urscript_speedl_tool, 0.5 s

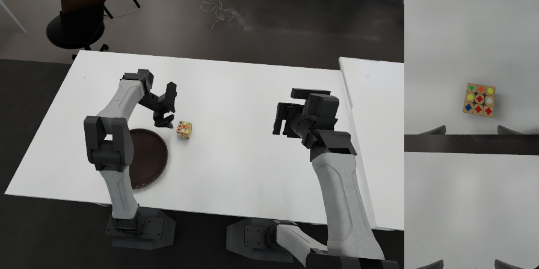R 298 591 336, 6 67 74, 100 -1 -7, 73. L -113 727 447, 70 71 -1, -5 3 -100, 74. Camera 820, 2 89 46, 100 -2 0

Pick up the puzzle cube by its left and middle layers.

speedl(in_tool([0.000, 0.000, 0.000, 0.00, 0.00, 0.00]), a=5) # right
rq_move(2) # right
speedl(in_tool([-0.008, -0.003, 0.009, -0.14, -0.01, 0.14]), a=5) # left
rq_move(0) # left
